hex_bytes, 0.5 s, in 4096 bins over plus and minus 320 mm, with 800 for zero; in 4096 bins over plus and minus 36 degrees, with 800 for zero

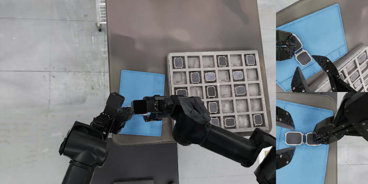R 165 956 42, -24 97 -3, -8 1 100, 44. L 104 970 38, 52 81 29, 78 -31 -54, 0. Camera 843, 14 98 12, 99 -14 0

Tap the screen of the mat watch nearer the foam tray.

7D286F8767FD7FA80290F81B7C16C480C7F97FDFFF
